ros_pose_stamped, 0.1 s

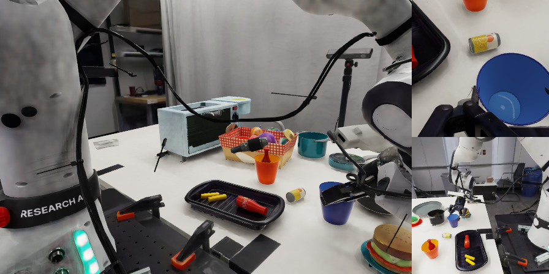R 496 -233 59, 36 64 -68, 87 -49 0, 74. Camera -70 -396 360, 66 70 -27, 71 -70 -4
pose: {position: {x: 0.4960, y: -0.2330, z: 0.0586}, orientation: {x: -0.791, y: -0.463, z: -0.346, w: 0.203}}
gripper: {position: 0.0741}

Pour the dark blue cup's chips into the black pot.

pose: {position: {x: 0.4960, y: -0.2352, z: 0.0575}, orientation: {x: -0.793, y: -0.461, z: -0.341, w: 0.203}}
gripper: {position: 0.0346}
